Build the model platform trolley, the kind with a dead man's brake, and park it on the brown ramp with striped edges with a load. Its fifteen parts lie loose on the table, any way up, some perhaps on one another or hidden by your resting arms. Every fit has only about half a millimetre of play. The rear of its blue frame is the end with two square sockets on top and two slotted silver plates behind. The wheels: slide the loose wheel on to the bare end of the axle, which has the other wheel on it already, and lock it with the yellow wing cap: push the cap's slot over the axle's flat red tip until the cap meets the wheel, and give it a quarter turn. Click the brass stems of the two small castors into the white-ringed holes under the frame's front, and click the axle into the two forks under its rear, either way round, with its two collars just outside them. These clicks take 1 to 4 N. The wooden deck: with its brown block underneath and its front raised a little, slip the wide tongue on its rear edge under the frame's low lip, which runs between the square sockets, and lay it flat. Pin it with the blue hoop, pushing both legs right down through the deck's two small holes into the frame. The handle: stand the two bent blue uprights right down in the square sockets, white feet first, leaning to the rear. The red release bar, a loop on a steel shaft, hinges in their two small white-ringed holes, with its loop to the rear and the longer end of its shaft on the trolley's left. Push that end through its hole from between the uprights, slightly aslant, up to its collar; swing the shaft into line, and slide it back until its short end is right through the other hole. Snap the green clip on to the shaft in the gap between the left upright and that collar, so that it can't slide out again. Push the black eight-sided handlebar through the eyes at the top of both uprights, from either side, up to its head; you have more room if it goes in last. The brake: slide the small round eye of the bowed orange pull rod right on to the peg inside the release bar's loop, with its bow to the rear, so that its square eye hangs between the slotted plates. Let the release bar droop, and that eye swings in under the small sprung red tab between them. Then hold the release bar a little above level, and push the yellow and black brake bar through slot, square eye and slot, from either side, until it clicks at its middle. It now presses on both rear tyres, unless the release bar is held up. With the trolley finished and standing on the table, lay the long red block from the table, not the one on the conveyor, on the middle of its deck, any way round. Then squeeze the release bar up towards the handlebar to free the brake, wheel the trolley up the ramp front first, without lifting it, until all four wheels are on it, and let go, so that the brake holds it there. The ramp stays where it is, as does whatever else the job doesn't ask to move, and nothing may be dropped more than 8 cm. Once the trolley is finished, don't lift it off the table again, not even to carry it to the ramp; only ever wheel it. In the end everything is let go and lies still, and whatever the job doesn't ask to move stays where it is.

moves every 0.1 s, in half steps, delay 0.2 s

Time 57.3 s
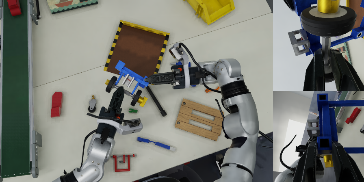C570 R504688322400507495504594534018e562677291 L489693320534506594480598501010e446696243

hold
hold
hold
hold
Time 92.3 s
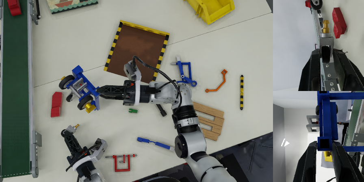C570 R471690314400492503492600503018e536698282 L449720295450509586501599490017e463715215

L504498501
hold
hold
L507500522
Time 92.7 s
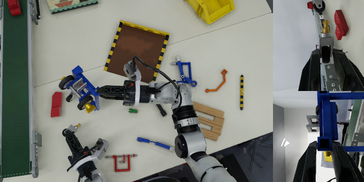C570 R471690314400492503492600503018e536698282 L450719295451508587501600491017e464716216

L514502539
L516508544
L513512536
L511510529
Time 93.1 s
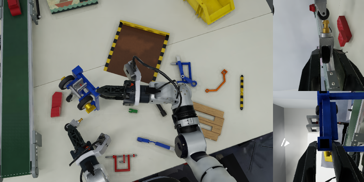C570 R471690314400492503492600503018e536698282 L452718301451507587501600493017e465717221

L508508524
L504508514
L505506510
L509504510
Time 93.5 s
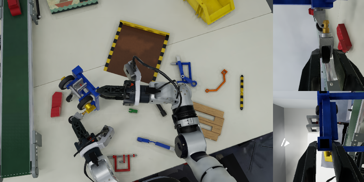C570 R471690314400492503492600503018e536698282 L453719305451508587501600492016e467717225

L512502513
L512502513
L512502513
L508504507
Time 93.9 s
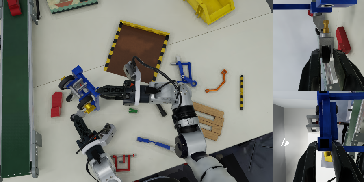C570 R471690314400492503492600503018e536698282 L455720307451508587501600492016e468717227

L503502503
hold
hold
hold
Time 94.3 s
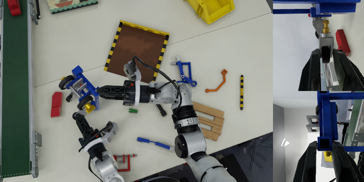C570 R471690314400492503492600503018e536698282 L456720307451508587501600491016e469718228

L502502501501500498490
L503502499503500497490
L506502502
L507504505
L508504507
L507502509
L509502510
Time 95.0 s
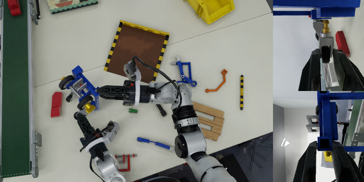C570 R471690314400492503492600503018e536698282 L457720308451507587502600493016e470718229

L510502508
L512500508
L511500510
L513500511
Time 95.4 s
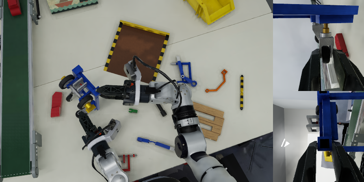C570 R471690315400492504492600503018e536698282 L458720309450508586502600493016e472718231

L511500510
L508500507
L505500504
hold
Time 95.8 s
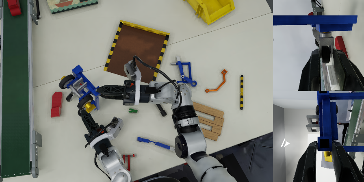C570 R471690315400492503492600503018e536698282 L460720311450508587502600493016e473718232

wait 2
L502500501500500500514
L500500500500500500507
hold
R501498504
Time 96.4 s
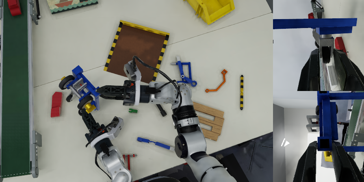C570 R471690314400492502492600503018e536698282 L460720311450507587502600493024e473718232

R501498504
R501498504
hold
hold
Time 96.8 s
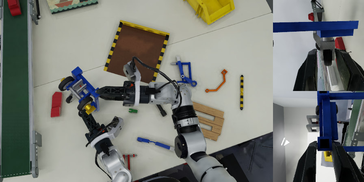C570 R471690314400492502492600503018e536698282 L460720311450507587502600493024e473718232

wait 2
L510498484
L520494469
L526492458
L526490456
